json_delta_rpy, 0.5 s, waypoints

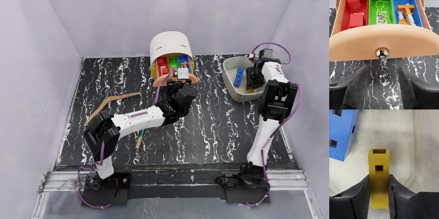R 485 -423 44, 37 -2 -93, -3 -100 1, 24. L 369 -13 218, 97 4 -23, 3 -100 -3, 47. Camera -178 25 951, 50 2 -86, 0 -100 -3

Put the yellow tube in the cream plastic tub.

{"right": {"position": {"x": 10.1, "y": -1.2, "z": -13.1}, "rotation": {"roll": -0.1, "pitch": -2.3, "yaw": 0.5}, "grip": 0.00}, "left": {"position": {"x": 0.0, "y": 0.2, "z": 0.1}, "rotation": {"roll": 0.0, "pitch": 0.0, "yaw": 0.1}, "grip": 0.53}}
